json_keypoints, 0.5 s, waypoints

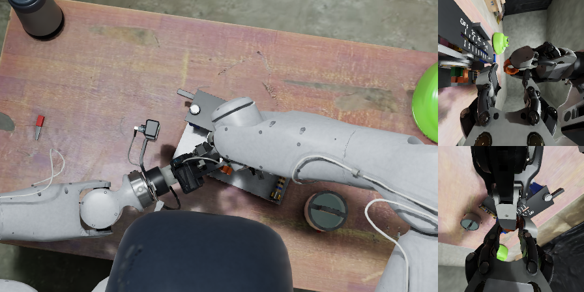R 348 -7 220, 4 10 -99, 81 57 9, 35. L 331 16 216, 57 -82 -6, -4 -11 99, 47. Camera 181 -15 1303, 15 2 -99, 15 -99 0
{"right": {"points": [342.9, -18.6, 338.9, 325.8, -22.3, 217.0, 370.3, 9.1, 222.1]}, "left": {"points": [262.3, 114.2, 223.9, 329.7, 12.6, 249.7, 332.6, 19.8, 183.1]}}

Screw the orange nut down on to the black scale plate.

{"right": {"points": [342.9, -18.6, 338.9, 339.9, -12.4, 218.6, 356.1, -0.9, 220.5]}, "left": {"points": [273.7, 98.2, 223.0, 341.1, -3.2, 248.1, 344.0, 3.7, 183.0]}}
